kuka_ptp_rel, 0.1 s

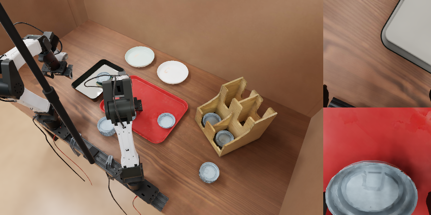R joints 44 116 75 -49 1 -1, 260 -3 24, 0 -2 -100, 70 -72 1, 95. L joints 29 71 55 -66 -1 0, 189 360 143, 11 7 -99, 50 -86 -1, 95. Camera -165 -501 965, 48 33 -81, 57 -82 0

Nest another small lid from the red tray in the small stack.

R: PTP_REL {A1 -0.03, A2 0.12, A3 0.15, A4 -0.15, A5 -0.04, A6 -0.06}
R: GRIP(90.1)
L: GRIP(95.4)
